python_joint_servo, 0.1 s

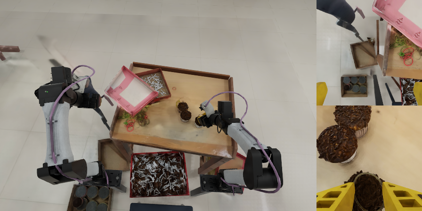R joints 5 80 43 -16 -21 -27, 335 -221 89, 52 40 -75, 63 -78 2, 30. L joints 13 78 98 -84 6 12, 276 358 296, 45 -1 -89, -1 -100 1, 94. Camera -121 27 957, 51 1 -86, 5 -100 2
right.servo_j([0.095, 1.400, 0.751, -0.288, -0.361, -0.473])
right.gripper.move(0.030)
left.servo_j([0.235, 1.364, 1.705, -1.461, 0.110, 0.213])
left.gripper.move(0.094)

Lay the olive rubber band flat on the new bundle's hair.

right.servo_j([0.095, 1.426, 0.726, -0.285, -0.371, -0.488])
right.gripper.move(0.027)
